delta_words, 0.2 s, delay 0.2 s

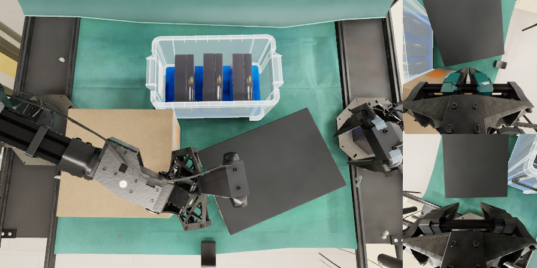R 326 602 89, -43 89 -17, -36 0 93, 60. L -2 596 3, 31 95 5, 18 -1 -98, 0. Camera 768, -1 98 20, 100 1 0

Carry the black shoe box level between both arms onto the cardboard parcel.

R left 3 down 39 near 5 tipaway 0 L right 3 down 48 away 5 tipleft 1
